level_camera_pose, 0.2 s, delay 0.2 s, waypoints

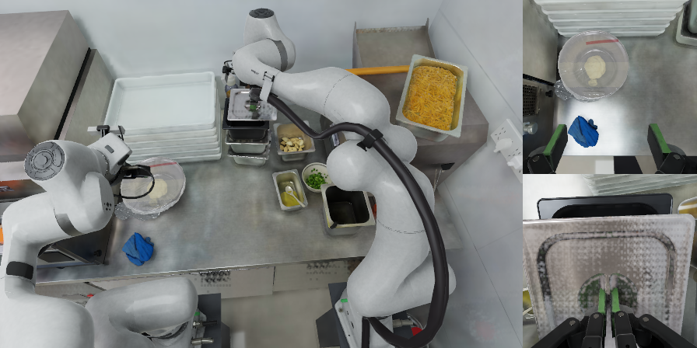R -44 779 786, -11 99 0, 2 0 100, 8. L -389 704 439, -4 89 46, 100 1 8, 91. Camera 1099, -2 85 53, 100 2 0
R489695447489599500502500600008 L403676360496589546600501508091

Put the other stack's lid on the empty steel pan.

R483699447489599500503500600000
